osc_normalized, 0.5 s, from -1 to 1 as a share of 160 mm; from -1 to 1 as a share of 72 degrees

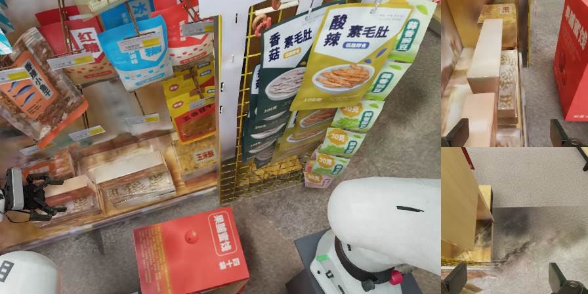R 352 -654 853, 47 0 -88, -1 -100 -1, 88. L 461 374 249, -1 -82 -57, -100 3 -3, 87. Camera -70 26 1367, 44 -14 -89, -30 -95 0

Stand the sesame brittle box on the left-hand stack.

[0.000, 0.000, 0.000, 0.000, 0.000, 0.000, -1.00, -0.435, 0.026, 0.010, 0.000, -0.003, 0.030, -1.00]
